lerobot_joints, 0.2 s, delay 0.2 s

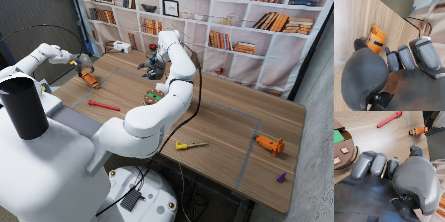R joints 26 -7 -78 -51 80 -67 6, 587 148 212, -42 81 -41, -27 32 91, 48, tips -66 -135 233, -63 -195 232, -28 -136 138, -7 -141 132, 7 -152 120. L joints 38 64 12 -66 83 -44 3, 558 584 75, 13 54 -83, 97 -24 0, 63, tips -74 130 222, -74 207 222, -32 148 126, -15 158 120, 5 162 111. Camera -231 -439 965, 60 31 -73, 46 -89 0
{"right_j1.pos": 26.0, "right_j2.pos": -7.3, "right_j3.pos": -78.3, "right_j4.pos": -51.1, "right_j5.pos": 79.7, "right_j6.pos": -67.2, "right_j7.pos": 5.6, "right_grip.pos": 50, "right_thumb_x.pos": -65.6, "right_thumb_y.pos": -135.2, "right_thumb_z.pos": 233.0, "right_index_x.pos": -63.2, "right_index_y.pos": -194.9, "right_index_z.pos": 232.2, "right_middle_x.pos": -28.2, "right_middle_y.pos": -136.2, "right_middle_z.pos": 137.6, "right_ring_x.pos": -6.8, "right_ring_y.pos": -141.0, "right_ring_z.pos": 132.5, "right_little_x.pos": 6.9, "right_little_y.pos": -152.1, "right_little_z.pos": 120.4, "left_j1.pos": 37.9, "left_j2.pos": 64.3, "left_j3.pos": 11.6, "left_j4.pos": -66.3, "left_j5.pos": 83.2, "left_j6.pos": -44.4, "left_j7.pos": 2.6, "left_grip.pos": 67, "left_thumb_x.pos": -73.7, "left_thumb_y.pos": 129.9, "left_thumb_z.pos": 222.2, "left_index_x.pos": -74.0, "left_index_y.pos": 206.7, "left_index_z.pos": 222.1, "left_middle_x.pos": -31.8, "left_middle_y.pos": 148.5, "left_middle_z.pos": 125.5, "left_ring_x.pos": -15.2, "left_ring_y.pos": 157.6, "left_ring_z.pos": 120.2, "left_little_x.pos": 4.6, "left_little_y.pos": 161.8, "left_little_z.pos": 111.1}

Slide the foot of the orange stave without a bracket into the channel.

{"right_j1.pos": 26.0, "right_j2.pos": -7.3, "right_j3.pos": -78.3, "right_j4.pos": -51.1, "right_j5.pos": 79.7, "right_j6.pos": -67.2, "right_j7.pos": 5.6, "right_grip.pos": 53, "right_thumb_x.pos": -65.4, "right_thumb_y.pos": -135.7, "right_thumb_z.pos": 232.9, "right_index_x.pos": -63.2, "right_index_y.pos": -194.8, "right_index_z.pos": 232.2, "right_middle_x.pos": -28.2, "right_middle_y.pos": -136.2, "right_middle_z.pos": 137.6, "right_ring_x.pos": -6.8, "right_ring_y.pos": -141.0, "right_ring_z.pos": 132.5, "right_little_x.pos": 6.9, "right_little_y.pos": -152.1, "right_little_z.pos": 120.4, "left_j1.pos": 35.1, "left_j2.pos": 63.1, "left_j3.pos": 14.2, "left_j4.pos": -62.1, "left_j5.pos": 86.5, "left_j6.pos": -44.0, "left_j7.pos": 6.2, "left_grip.pos": 70, "left_thumb_x.pos": -73.5, "left_thumb_y.pos": 130.6, "left_thumb_z.pos": 222.2, "left_index_x.pos": -73.6, "left_index_y.pos": 205.8, "left_index_z.pos": 222.2, "left_middle_x.pos": -31.8, "left_middle_y.pos": 148.4, "left_middle_z.pos": 125.6, "left_ring_x.pos": -15.2, "left_ring_y.pos": 157.6, "left_ring_z.pos": 120.2, "left_little_x.pos": 4.6, "left_little_y.pos": 161.8, "left_little_z.pos": 111.0}
